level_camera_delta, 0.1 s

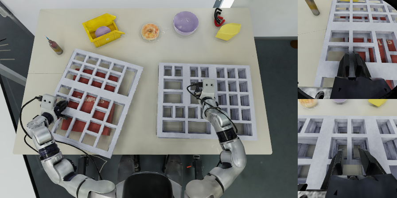R 233 800 270, 1 63 78, 100 0 -2, 35. L -374 787 196, 25 65 71, 95 -3 -30, 8. Camera 880, -1 97 26, 100 1 0

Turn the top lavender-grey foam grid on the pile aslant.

R500500500500500500501 L491499500505499501492
